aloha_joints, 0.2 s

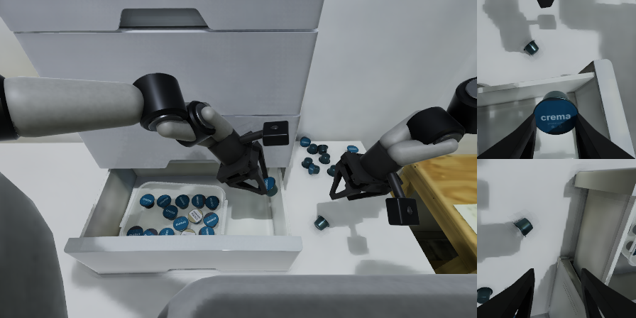R joints -18 86 -16 -140 -35 -58 -51, 349 -156 196, 3 31 -95, -16 94 30, 41. L joints -70 61 -77 -126 37 24 -45, 358 11 224, -14 -60 -78, -99 16 6, 35. Torso joints 587. Base. Camera 64 61 596, 70 0 -72, 0 -100 0
[-1.215, 1.067, -1.352, -2.196, 0.653, 0.418, -0.790, 0.38, -0.313, 1.507, -0.280, -2.449, -0.603, -1.010, -0.892, 0.46, 0.587, 0.000, 0.000, 0.000]

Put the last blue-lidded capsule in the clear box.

[-1.235, 1.100, -1.364, -2.199, 0.625, 0.422, -0.815, 0.36, -0.349, 1.442, -0.363, -2.418, -0.647, -1.040, -0.941, 0.47, 0.587, 0.000, 0.000, 0.000]
